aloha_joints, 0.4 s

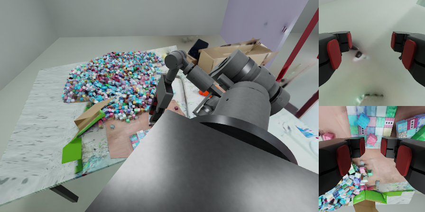R joints 119 -58 91 86 43 -100 -37, 497 -577 46, 26 20 -94, -60 80 0, 49. L joints -82 -90 107 -97 22 45 -27, 709 426 -12, 75 2 -67, 0 -100 -3, 106. Torso joints 553. Base. Head -59 46. Camera 106 -48 816, 37 -59 -71, -85 -53 -1
[-1.433, -1.572, 1.866, -1.696, 0.391, 0.782, -0.478, 1.00, 2.069, -1.016, 1.594, 1.496, 0.746, -1.752, -0.651, 0.46, 0.553, 0.000, 0.000, 0.000, -1.024, 0.798]

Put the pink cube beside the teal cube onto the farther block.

[-1.433, -1.572, 1.866, -1.696, 0.391, 0.782, -0.478, 1.00, 2.084, -0.995, 1.606, 1.530, 0.770, -1.801, -0.636, 1.00, 0.553, 0.000, 0.000, 0.000, -1.022, 0.799]
